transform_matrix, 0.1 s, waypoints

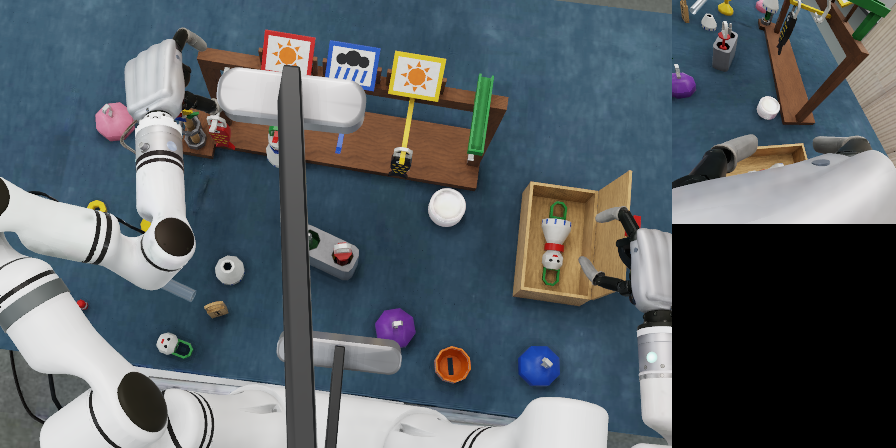R 309 -325 236, 43 70 -57, 89 -24 38, 51, tips -3 87 134, -15 130 153, -14 79 81, -30 80 71, -46 83 61. L 474 221 300, 51 -63 -59, 83 53 15, 69, tips 3 76 138, 18 139 150, 18 80 81, 34 81 71, 54 79 71. Camera -4 -1 1354, 26 3 -97, 11 -99 0
right matrix: -0.125 0.892 0.434 0.309 0.675 -0.244 0.696 -0.325 0.727 0.380 -0.572 0.236; gripper: 0.051; thumb: -0.003 0.087 0.134; index: -0.015 0.130 0.153; middle: -0.014 0.079 0.081; ring: -0.030 0.080 0.071; little: -0.046 0.083 0.061
left matrix: -0.221 0.834 0.506 0.474 0.568 0.532 -0.628 0.221 -0.793 0.148 -0.591 0.300; gripper: 0.069; thumb: 0.003 0.076 0.138; index: 0.018 0.139 0.150; middle: 0.018 0.080 0.081; ring: 0.034 0.081 0.071; little: 0.054 0.079 0.071

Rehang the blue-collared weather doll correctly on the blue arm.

right matrix: -0.124 0.889 0.440 0.309 0.675 -0.249 0.694 -0.325 0.727 0.383 -0.569 0.236; gripper: 0.058; thumb: -0.003 0.087 0.133
left matrix: -0.298 0.761 0.576 0.457 0.493 0.639 -0.590 0.189 -0.818 0.108 -0.566 0.300; gripper: 0.068
